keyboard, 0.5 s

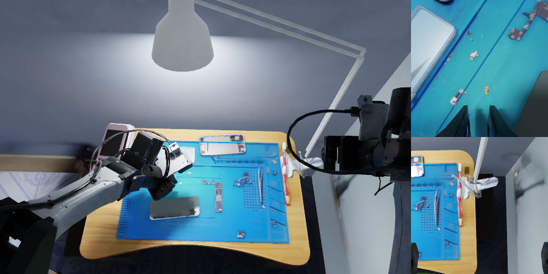R 291 566 274, 2 89 46, 100 0 -4, 98. L -90 817 320, 41 87 28, 54 1 -84, 18. Camera 864, 0 87 49, 100 0 0

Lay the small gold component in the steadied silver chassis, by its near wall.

-
